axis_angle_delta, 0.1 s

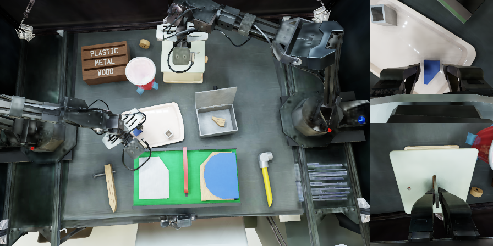R 243 -29 132, -1 1 -100, 8 100 1, 4. L -8 154 22, 0 -25 -97, -61 77 -20, 37. Camera -168 -18 852, 21 -1 -98, -6 -100 -1

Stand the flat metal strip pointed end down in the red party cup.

right position: 0.2 0.1 3.1; rotation: 0.66 -0.45 -0.61 0.8; gripper: 0.0
left position: 0.1 0.2 -0.2; rotation: 0.94 -0.08 0.32 0.3; gripper: 3.7
